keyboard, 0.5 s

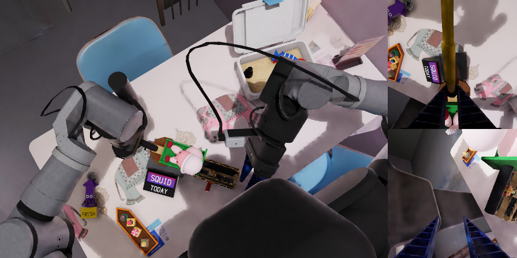R 123 736 37, -41 61 -68, -8 72 69, 45. L -151 800 158, 0 100 0, 31 0 95, 18. Camera 1014, 0 97 24, 100 0 0

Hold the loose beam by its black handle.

R> a1 f24 w59 i5 e17 l7 x1 L> x13
